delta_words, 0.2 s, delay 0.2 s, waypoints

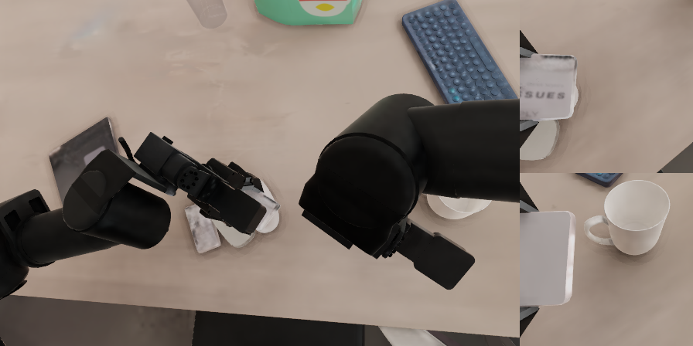R 62 577 128, 20 92 32, -57 38 -73, 80. L -156 635 132, 29 95 -8, -57 10 -82, 55. Camera 717, -20 94 28, 98 20 0

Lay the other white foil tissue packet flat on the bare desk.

R right 0 tipleft 1 close 41 L right 2 up 14 away 2 tipaway 0 close 40
